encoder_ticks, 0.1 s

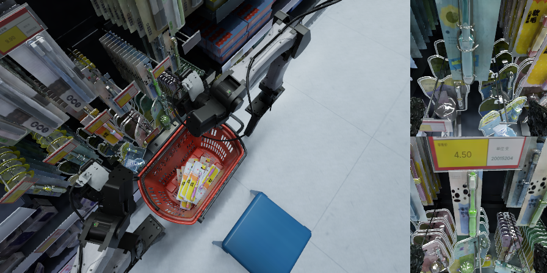R joints 84 98 83 -56 73 69, 196 -71 677, 96 -1 -29, 0 -100 3, 85. L joints -61 42 30 -31 -52 -36, 218 284 604, 91 -1 -42, -1 -100 0, 83. Camera -117 162 1239, 24 -27 -93, -75 -66 0
3007,3162,2989,1412,2876,2829,85,1358,2529,2393,1694,1456,1635,83

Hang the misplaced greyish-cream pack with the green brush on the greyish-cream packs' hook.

3006,3171,2884,1577,2900,2788,84,1358,2529,2393,1694,1456,1635,84
